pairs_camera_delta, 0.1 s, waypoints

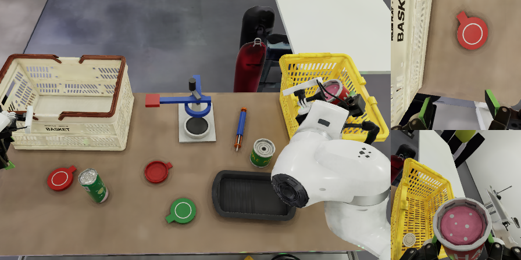R 352 -70 705, 57 -50 65, 60 -29 -75, 68. L -532 71 830, -2 57 82, 35 77 -53, 88. Camera 864, 2 -57 -82

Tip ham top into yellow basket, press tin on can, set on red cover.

R: position x=-58 y=+14 z=-11 rotation rx=+2.8 ry=-8.0 rz=+0.1 grip=-41 | L: position x=+0 y=+0 z=+0 rotation rx=+0.1 ry=+0.0 rz=-0.1 grip=-1
